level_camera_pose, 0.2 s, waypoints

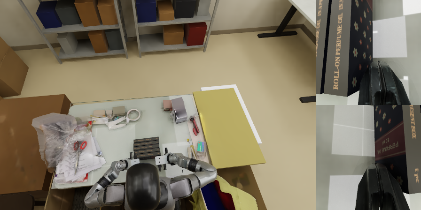R -15 1096 300, -62 76 20, -11 -34 94, 0. L -141 1102 284, 58 75 31, 10 31 -94, 0. Camera 1124, -1 84 54, 100 2 0
R496774325438576520489466594000 L465775321558575531510531406000

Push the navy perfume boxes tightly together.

R496774327437575520490466594000 L464775323557575533510534406000
